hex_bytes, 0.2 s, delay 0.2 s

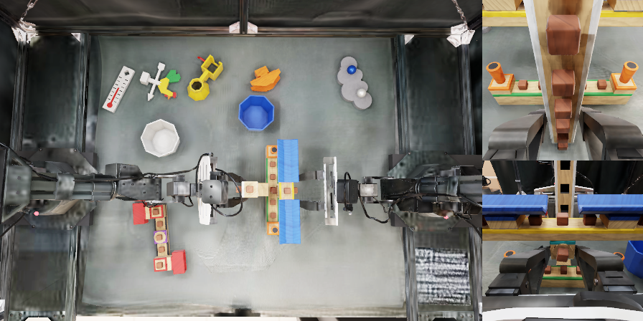R 114 754 4, -98 20 -1, -1 -1 100, 31. L 10 786 7, 86 51 0, 0 0 -100, 31. Camera 864, 1 100 10, 100 -1 0

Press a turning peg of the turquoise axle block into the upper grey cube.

7FE800838800800800B4D800800800800800800B5B
